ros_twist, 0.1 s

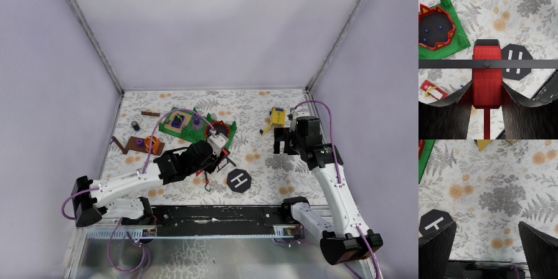R 234 -283 229, 69 3 -72, 3 -100 -1, 87. L 183 -2 218, 57 -61 -55, -73 -68 0, 34. Camera -170 14 965, 51 2 -86, 0 -100 -2

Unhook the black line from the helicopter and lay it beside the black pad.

right_twist: {linear: {x: 0.020, y: -0.075, z: 0.035}, angular: {x: 0.00, y: -0.08, z: 0.00}}
right_gripper: {position: 0.088}
left_twist: {linear: {x: -0.027, y: -0.074, z: -0.071}, angular: {x: 0.01, y: 0.01, z: -0.03}}
left_gripper: {position: 0.000}
